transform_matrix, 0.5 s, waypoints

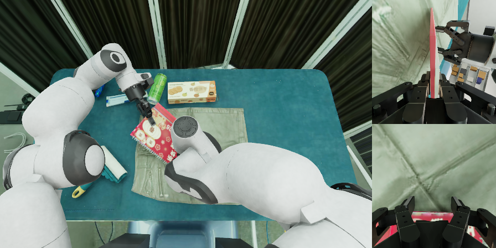R 442 5 22, 0 0 -100, -85 53 0, 60. L 550 149 99, -75 -50 -43, -24 -39 89, 9. Camera 250 -5 867, 36 1 -93, 4 -100 0
right matrix: -0.528 -0.849 0.000 0.442 -0.849 0.528 0.004 0.005 -0.004 0.002 -1.000 0.022; gripper: 0.060
left matrix: 0.615 -0.237 -0.752 0.550 -0.768 -0.395 -0.504 0.149 -0.177 0.888 -0.425 0.099; gripper: 0.009

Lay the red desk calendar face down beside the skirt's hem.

right matrix: -0.529 -0.849 0.005 0.430 -0.849 0.529 0.014 -0.014 -0.014 0.003 -1.000 0.054
left matrix: 0.615 -0.253 -0.746 0.548 -0.772 -0.387 -0.505 0.148 -0.161 0.886 -0.434 0.123; gripper: 0.000
